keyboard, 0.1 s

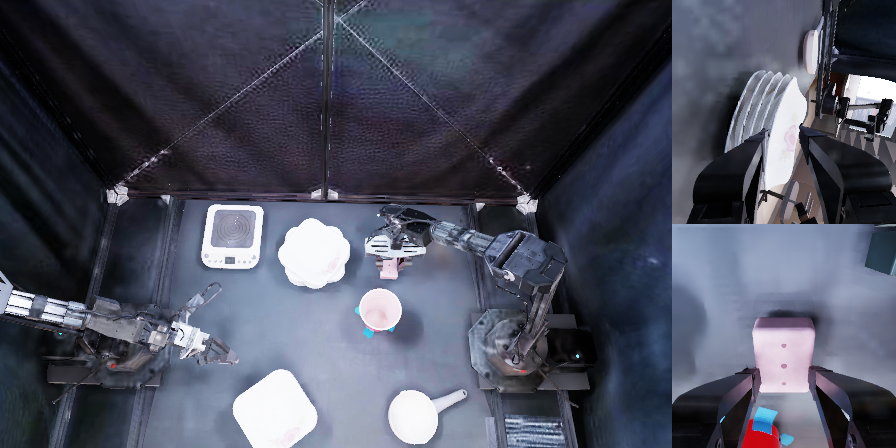R 183 1209 446, -2 99 -17, 100 2 0, 35. L -197 1120 192, 88 45 -18, 45 -89 -4, 22. Camera 1243, 3 90 43, 100 -3 0

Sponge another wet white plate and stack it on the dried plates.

R> x35 L> d3 f1 w13 i1 q3
